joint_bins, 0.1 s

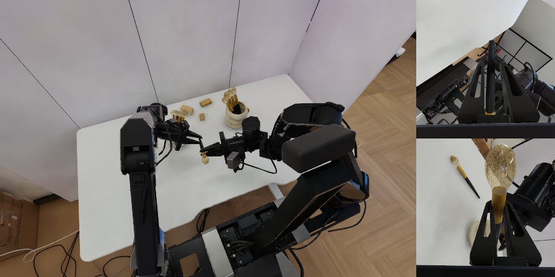R joints 45 131 -41 -77 31 -68, 288 74 184, 23 96 -18, 49 4 87, 13. L joints -17 143 -105 49 -59 -31, 371 69 146, -23 -82 -52, 32 -57 76, 21. Camera -44 193 802, 51 -21 -83, -37 -93 0

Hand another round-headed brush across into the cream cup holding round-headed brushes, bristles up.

125 127 131 126 127 135 0 131 128 124 135 129 132 56
